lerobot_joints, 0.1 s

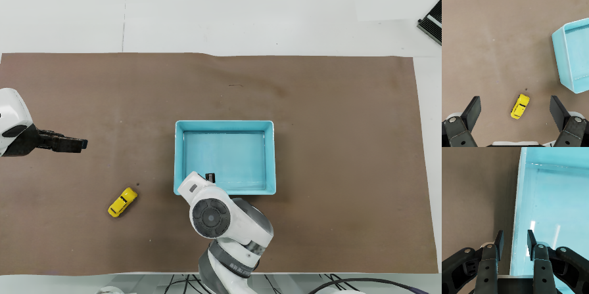R joints 13 13 33 -117 -14 133 -40, 420 25 81, 8 2 -100, 99 9 8, 35. L joints -6 -9 0 -109 -10 108 15, 550 354 310, 12 -16 -98, -25 -96 13, 87. Camera 454 4 867, 15 -1 -99, 1 -100 1
{"right_j1.pos": 13.2, "right_j2.pos": 13.4, "right_j3.pos": 33.0, "right_j4.pos": -117.2, "right_j5.pos": -14.1, "right_j6.pos": 132.6, "right_j7.pos": -39.8, "right_grip.pos": 40, "left_j1.pos": -5.7, "left_j2.pos": -9.0, "left_j3.pos": 0.4, "left_j4.pos": -108.8, "left_j5.pos": -10.0, "left_j6.pos": 108.0, "left_j7.pos": 14.7, "left_grip.pos": 99}

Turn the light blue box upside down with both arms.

{"right_j1.pos": 5.4, "right_j2.pos": -0.1, "right_j3.pos": 33.2, "right_j4.pos": -124.3, "right_j5.pos": 3.9, "right_j6.pos": 132.8, "right_j7.pos": -58.0, "right_grip.pos": 39, "left_j1.pos": -8.5, "left_j2.pos": -15.4, "left_j3.pos": 2.7, "left_j4.pos": -124.2, "left_j5.pos": -22.3, "left_j6.pos": 121.6, "left_j7.pos": 35.4, "left_grip.pos": 99}
